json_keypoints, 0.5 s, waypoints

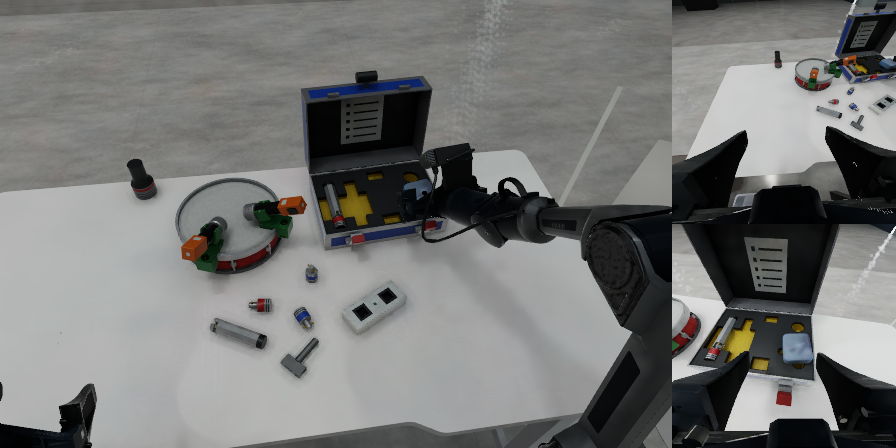R 467 -223 119, 79 21 -58, 23 -97 -5, 85. L 98 303 223, 82 3 -57, 4 -100 0, 99. Camera -107 13 723, 65 -8 -76, -10 -99 2
{"right": {"points": [372.6, -247.9, 188.1, 455.5, -171.6, 121.4, 479.3, -273.4, 116.7]}, "left": {"points": [-1.0, 298.6, 291.4, 99.8, 243.0, 222.9, 95.3, 362.3, 223.3]}}

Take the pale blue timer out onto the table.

{"right": {"points": [389.4, -273.5, 146.0, 476.4, -196.4, 85.2, 502.2, -299.0, 84.2]}, "left": {"points": [-1.0, 298.7, 291.5, 99.9, 243.0, 223.0, 95.3, 362.4, 223.4]}}
